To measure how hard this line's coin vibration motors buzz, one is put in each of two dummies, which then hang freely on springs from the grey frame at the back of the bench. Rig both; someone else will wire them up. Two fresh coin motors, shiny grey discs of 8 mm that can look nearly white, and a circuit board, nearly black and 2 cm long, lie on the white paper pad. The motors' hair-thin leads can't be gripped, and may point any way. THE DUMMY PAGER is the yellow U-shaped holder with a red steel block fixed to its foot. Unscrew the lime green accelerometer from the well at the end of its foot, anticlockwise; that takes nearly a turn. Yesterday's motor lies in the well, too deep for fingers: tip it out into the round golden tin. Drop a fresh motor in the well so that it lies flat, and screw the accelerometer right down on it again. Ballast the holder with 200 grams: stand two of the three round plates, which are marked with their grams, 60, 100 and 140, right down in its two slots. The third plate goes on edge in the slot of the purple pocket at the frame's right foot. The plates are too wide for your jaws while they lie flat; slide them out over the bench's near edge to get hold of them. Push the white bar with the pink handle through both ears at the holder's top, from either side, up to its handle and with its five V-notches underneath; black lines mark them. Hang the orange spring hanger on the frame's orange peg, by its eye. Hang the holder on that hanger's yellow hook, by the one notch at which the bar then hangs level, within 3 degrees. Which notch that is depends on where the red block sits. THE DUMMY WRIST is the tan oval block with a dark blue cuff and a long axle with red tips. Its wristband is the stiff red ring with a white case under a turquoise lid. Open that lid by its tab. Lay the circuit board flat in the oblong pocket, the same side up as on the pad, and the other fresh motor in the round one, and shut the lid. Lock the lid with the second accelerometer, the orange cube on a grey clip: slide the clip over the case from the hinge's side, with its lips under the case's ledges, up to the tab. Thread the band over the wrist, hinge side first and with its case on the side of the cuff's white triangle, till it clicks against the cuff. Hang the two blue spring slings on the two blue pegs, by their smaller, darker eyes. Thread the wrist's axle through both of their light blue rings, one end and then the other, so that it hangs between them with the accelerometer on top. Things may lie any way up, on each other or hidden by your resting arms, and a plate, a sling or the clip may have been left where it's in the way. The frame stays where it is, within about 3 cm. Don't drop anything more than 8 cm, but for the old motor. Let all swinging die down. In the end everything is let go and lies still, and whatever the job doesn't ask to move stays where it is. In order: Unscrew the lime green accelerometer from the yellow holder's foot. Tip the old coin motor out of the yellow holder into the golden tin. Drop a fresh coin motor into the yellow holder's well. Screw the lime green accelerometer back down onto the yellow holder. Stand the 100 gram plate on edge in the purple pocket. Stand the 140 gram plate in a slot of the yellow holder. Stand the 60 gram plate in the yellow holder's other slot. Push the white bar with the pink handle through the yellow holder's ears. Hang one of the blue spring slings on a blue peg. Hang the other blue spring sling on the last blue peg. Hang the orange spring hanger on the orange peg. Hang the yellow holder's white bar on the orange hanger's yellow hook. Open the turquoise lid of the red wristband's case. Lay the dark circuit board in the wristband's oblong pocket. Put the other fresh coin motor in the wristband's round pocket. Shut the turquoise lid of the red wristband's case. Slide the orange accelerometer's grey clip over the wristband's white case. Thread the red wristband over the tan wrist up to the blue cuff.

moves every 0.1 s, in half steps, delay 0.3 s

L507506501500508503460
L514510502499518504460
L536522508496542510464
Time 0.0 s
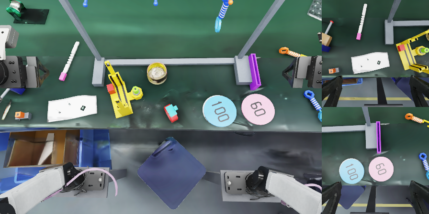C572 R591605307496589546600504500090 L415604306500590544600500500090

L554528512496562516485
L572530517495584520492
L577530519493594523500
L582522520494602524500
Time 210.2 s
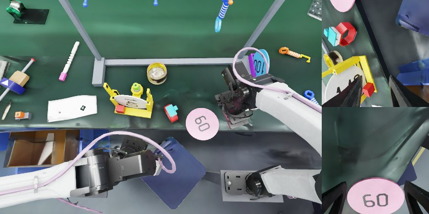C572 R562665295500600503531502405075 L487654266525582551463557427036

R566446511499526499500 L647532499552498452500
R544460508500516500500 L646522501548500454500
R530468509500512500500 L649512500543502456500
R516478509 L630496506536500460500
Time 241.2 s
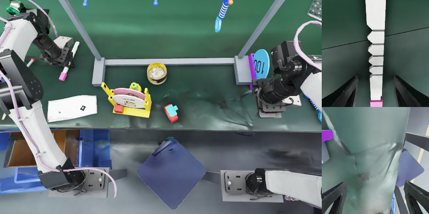C572 R582649299501600502503502400075 L395676352501600498598499480038

L501500499500500500485
L500500500500500500485
hold
hold
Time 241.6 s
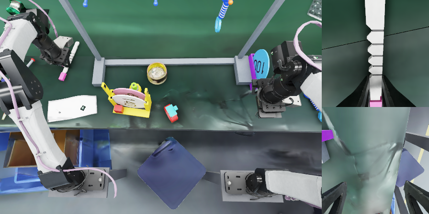C572 R582649299501600502503502400075 L395676352501600498598499479015

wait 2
R494494503503494500460 L502488504
R487490505507486501460 L503476506504500501490
R469474510517466505473 L503454508506500503490
R453460516527446509493 L503432508509500502490
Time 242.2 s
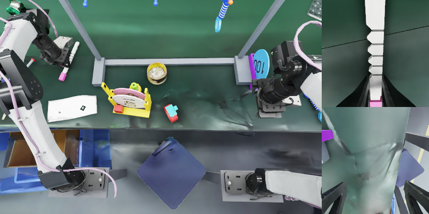C572 R582649299501600502503502400066 L395676351501600498598499479015

R434446521537426512500 L503414503508496500490
R425442526540414515500 L503406494508494497490
R418440528543406515500 L517394470515482481490
R415438531543402515500 L532388450521472468490
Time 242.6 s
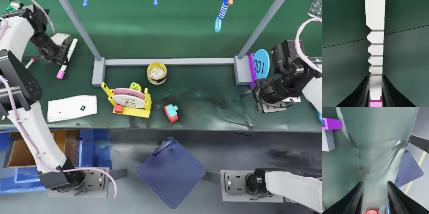C572 R578645300499599510518510402030 L395670352500600501598500479015

R412434534547400516500 L552386431526462456490
R411426538552398518500 L562386438535456450490
R408420541556396519500 L584396447537456450490
R404414540558394520500 L599404457539458449490
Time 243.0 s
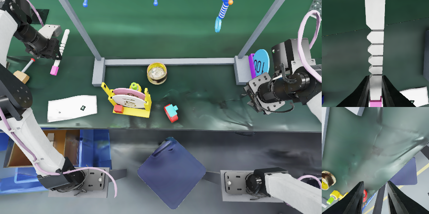C572 R568637302484596524555528421030 L398653347507599509599495486015

R403412538558394520500 L610412465537460450490
R401412537559394521500 L613416471536460452490
R400418536558394520500 L622424479533466455490
R400422533556394522500 L621430483531468455490
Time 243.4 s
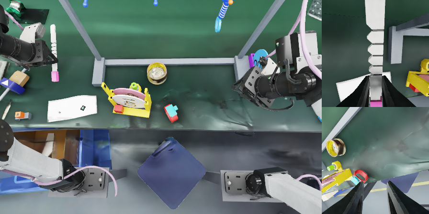C572 R557628306464588531580546461030 L409635332522593529597475505015

R399422527556392522500 L616438489527470459490
R402420521555392523500 L611444491524470462490
R403422514553394522500 L607448495521470465490
R406426508552394523500 L600452500520470467490
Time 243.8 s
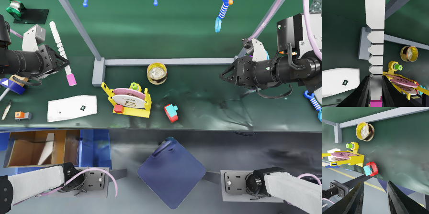C572 R544617311443577528582556514030 L427623323532582547589457514015

R414442500543408521500 L592456506519468471490
R425458493533424520500 L588460510519468474490
R440484486521450516500 L594462513517468475490
R448498485512468514500 L597460516517468475490
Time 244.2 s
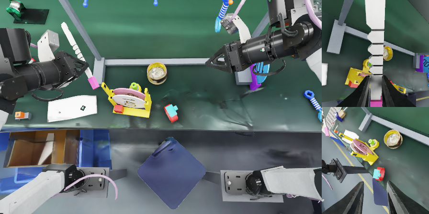C572 R531607317427567513559552562030 L447615317540571558580442516015

R458504489506482511500 L604460519519466477490
R463508496503488511500 L607462522519464477490
R472502501503492511500 L609466529519464477490
R478496504503494511500 L608470539516462477490
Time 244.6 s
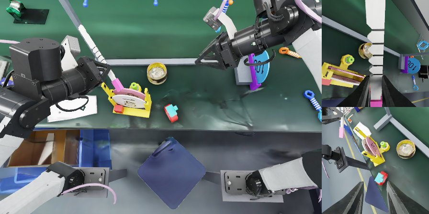C572 R524604315423564502541547579030 L465611312543564564573434517015

R480492504503494511500 L601468549517464478490
R482492502503494511500 L599458552520468478490
R482492499502494510500 L586458557519472479490
R482492499502494510500 L578466557518476481490
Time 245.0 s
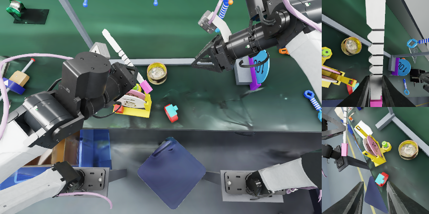C572 R522606315423564501539546580030 L484610310541559569568429520015

R484494499500494508500 L562474557514482485490
R489498501500496506500 L552480550512486487490
R494500503 L540482542509490490490
R497504503 L533482535511492491490
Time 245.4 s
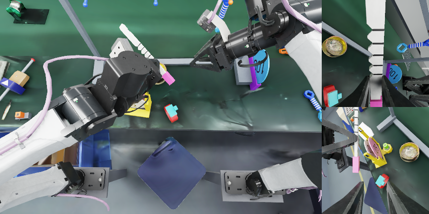C572 R521605315422562500537546581030 L497608315538554576562425522015

R499506501 L527484527510494492490
L521486522508494494490
L519488520508494494490
L518488519508494494490
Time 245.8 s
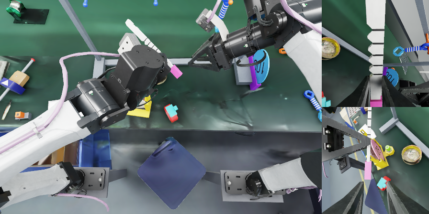C572 R520605315420560499535547581030 L501607319537552578560423523015

L518490519505494494490
L519492518505496494490
L516492515504496496490
L509494508504498496490
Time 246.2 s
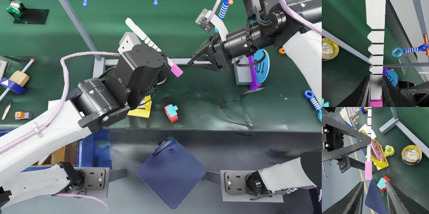C572 R519605315420560499535547581030 L501607320536551578559423522015

L504492504
L500496503
hold
hold
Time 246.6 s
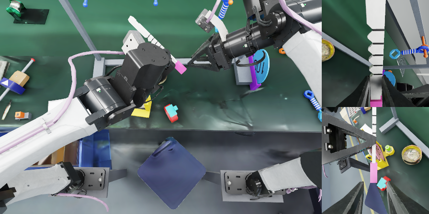C572 R519605315420560499535547581030 L503606322536548580558421522015

hold
hold
hold
R499502499
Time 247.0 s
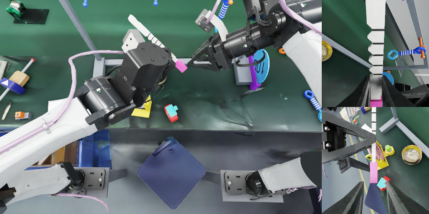C572 R519605315420560499535547581030 L504606322536547580557420521015

R497506497499502499500
R494508495
R491506495499504499500
R489502498
R487498499503506500500
R487494502504506501500
R489492501504506501500
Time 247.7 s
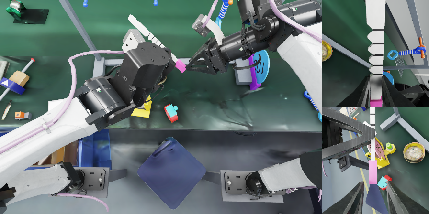C572 R518608314421561497535549580030 L504606322536547580557420521015

R490486502506504503500
R490486502506504503500
R492486500506504503500
R492488500506504503500
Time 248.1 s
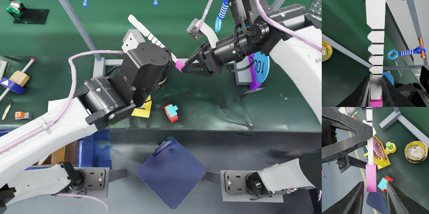C572 R516611314422562497536549579030 L504606322536547580557420521015

R492490500506504503500
R490488502506504503500
R492486500506504503500
R493482502506504503500
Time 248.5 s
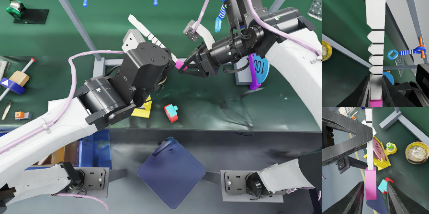C572 R514613314422562497536549579030 L504606322536547580557420521015

R496482502506504503500
R499480501506504503500
R501482501506504503500
R503480500506504503500
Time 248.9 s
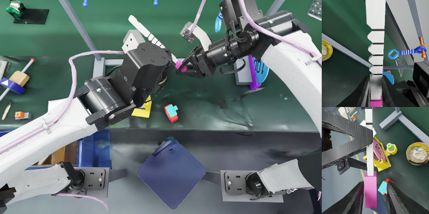C572 R512614314422562497536549579030 L504606322536548580557421521015

R503480500506502503500
R501480499506502503500
R501484499
R501490501
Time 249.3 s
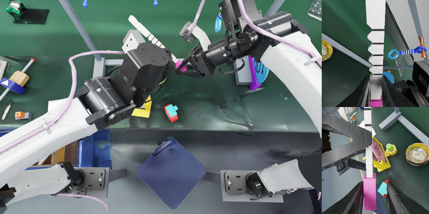C572 R512614314421562498536549579030 L504606322536548580557421521015

hold
hold
R500502503500500500470
R500500503500500500470
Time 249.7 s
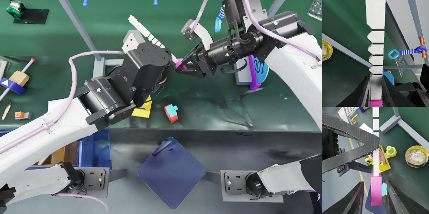C572 R512611314421561500536547580030 L504606322536548580557421521015

R500500500500500500488
R500500500500500500489
R500500500500500500489
hold
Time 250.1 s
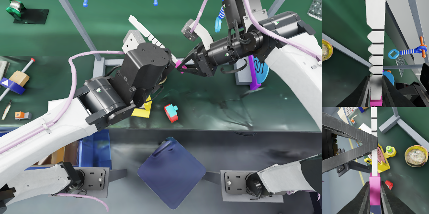C572 R512611314421561500537547580012 L504606322536548580557421521016

hold
hold
hold
L500498500500500500514
L500498500500500500514
L500498500500500500512
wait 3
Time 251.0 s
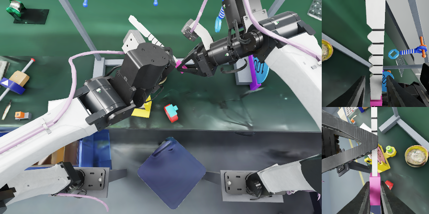C572 R512611314421561500537547580012 L504606322536548580557421521028

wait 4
L495490493
L491480486501498499500
L482466470
L474456457504496496500
L465460444504498498491
L458472440504500504491
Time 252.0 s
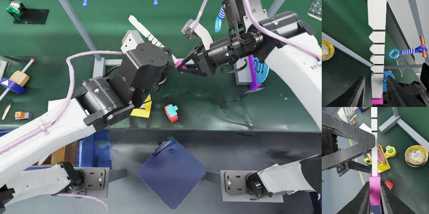C572 R512611314421561500537547580012 L503605321536548580558421521028

L441516443511510521495
L431552451517520537500
R508504491501498499490 L422580455525532553500
R518508481501496496490 L427574461534540555500
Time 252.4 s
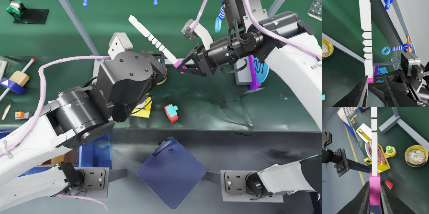C572 R512611314421561500537547580012 L498596312540544581556419516020

R546518455505492488490 L430566463538548556500
R570526429511488483490 L435560465541552556500
R599536409516482474490 L439560463542556558500
R614546399521478468490 L442564460542558560500
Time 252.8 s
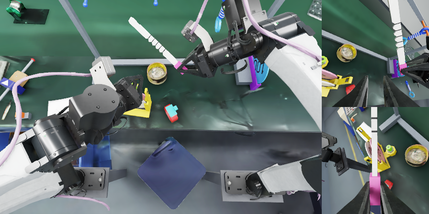C572 R513612313422562499536547581012 L483609302540546579576435500020

R620564404526470456490 L444566457539560561500
R622582411527464446490 L450566457538560559500
R598594455530456438490 L461560459532554554500
R580602492532454432490 L474560460523552549500
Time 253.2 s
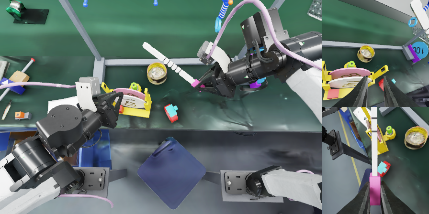C572 R527617300429571500535535587012 L469619296545543578587460472020

R535586524527460444490 L490554464516544539500
R500570538519470455490 L494544471510538531500
R480544536512482473490 L505534474507532520500
R477524528509492484490 L508526480503524514500
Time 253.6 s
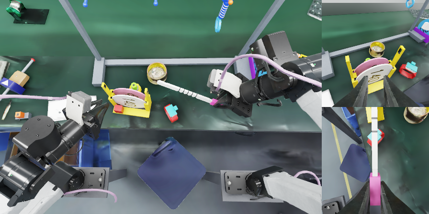C572 R540629293451587502524512596012 L458625292549541577587489451020

R487504520507498493490 L508520485502516507500
R493498513 L509514490497512503500
R498500509 L508512494497508500500
R499504504 L507510498496506499500
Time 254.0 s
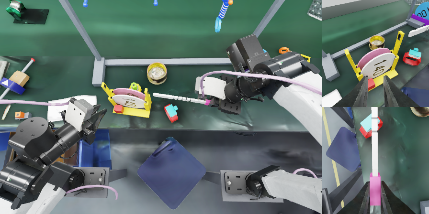C572 R538636296464593502513503599012 L456629289553543573581501441020

R500504503 L507510498
R500504503 L506510500
R499504501 L506510500
L503508500
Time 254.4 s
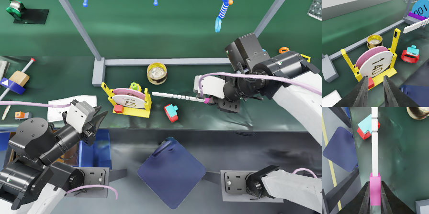C572 R537635297465593504513500599012 L457629288554543572579502439020

hold
hold
hold
hold
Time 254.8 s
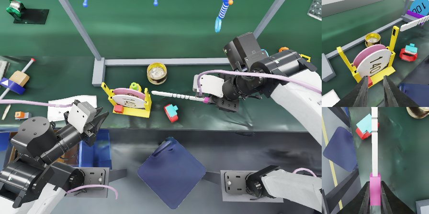C572 R537636298465594504514501599012 L458631288556545570578501437020

L500496503
L500496503
L500496503
hold
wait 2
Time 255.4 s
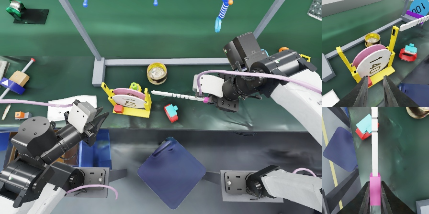C572 R537636298465594504514501599012 L458631288556545570578501437020

hold
R497500500
R496500502
R493502502
R492502503
R492502503
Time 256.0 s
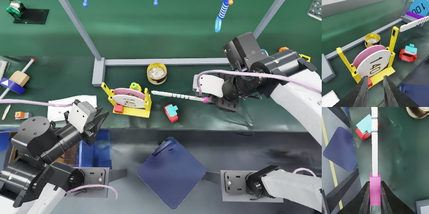C572 R537636298465594504514501599012 L458631288556544570578501437020

R492500503500500500490
R493500505
R493500505
R497500503
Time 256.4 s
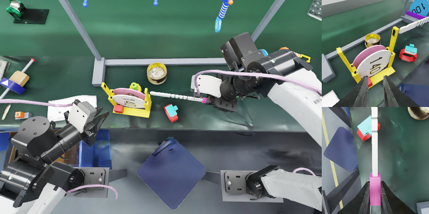C572 R536636298466594503513502599012 L458631288556544570578501437020

hold
hold
hold
hold
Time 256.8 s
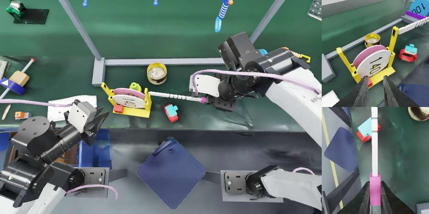C572 R535636298466594503513502599012 L458631288556545570578501437020

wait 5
R497500500
R496500502
R494500500
R493500502
R492500500
R492500500
R492502500500498500490
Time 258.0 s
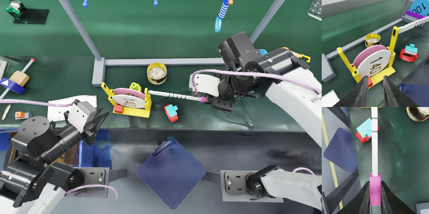C572 R535636298465594503514502599012 L458631288556545570578501437020

R492502500
R493502502
R492502503
R492500503
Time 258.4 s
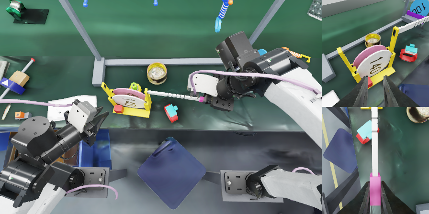C572 R534636298465594503513501599012 L458631288556545570578501437020

R490502502
R492500500
R492500500
R493500502
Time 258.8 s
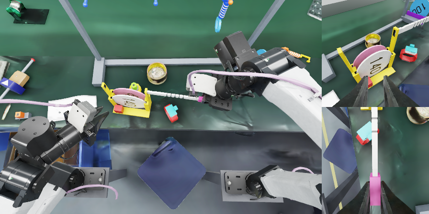C572 R533636299466594503513501599012 L458631288556544570578501437020

R494500500
R494500500
R496500502
R496500502
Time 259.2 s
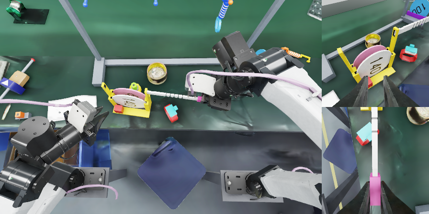C572 R532636299466594503513501599012 L458631288556544570578501437020

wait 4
R490500499
R480500501
R470500503
R466500504
R465498503501500501490
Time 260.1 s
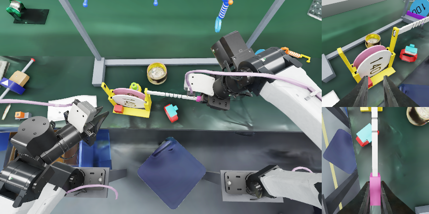C572 R531636299466594503513501599012 L458631288556544570578501437020

R466498504
R465498503
R462498506
R462498506503502500490
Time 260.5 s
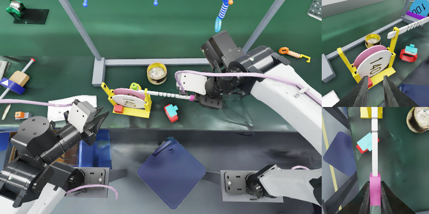C572 R526636300466594503512501599012 L458631288556544570578501437020

R464498507
R465498509
R465498509
R465498509504504501490
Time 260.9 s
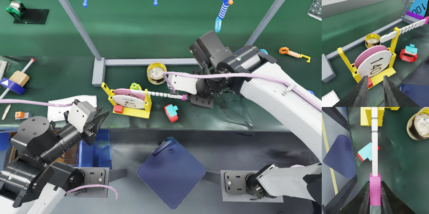C572 R520636300466594503512501599012 L458631288556544570578501437020

R465498509
R466498510
R465498511
R464498513
